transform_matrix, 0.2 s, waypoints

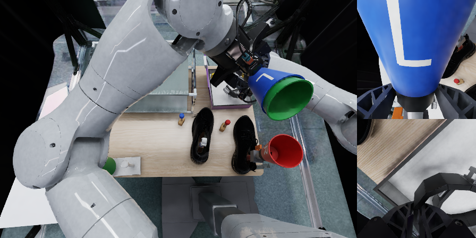R 544 -127 73, 15 -14 -98, 66 75 0, 6. L 395 12 444, -5 -71 -70, -52 62 -58, 45. Camera 165 202 792, 32 0 -95, -1 -100 0
right matrix: -0.738 0.658 0.150 0.544 0.644 0.753 -0.137 -0.127 -0.203 -0.005 -0.979 0.073; gripper: 0.006
left matrix: -0.850 -0.524 -0.051 0.395 -0.340 0.619 -0.708 0.012 0.403 -0.585 -0.704 0.444; gripper: 0.045

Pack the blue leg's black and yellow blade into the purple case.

right matrix: -0.739 0.658 0.144 0.542 0.644 0.753 -0.134 -0.126 -0.196 -0.006 -0.980 0.057; gripper: 0.000
left gripper: 0.000
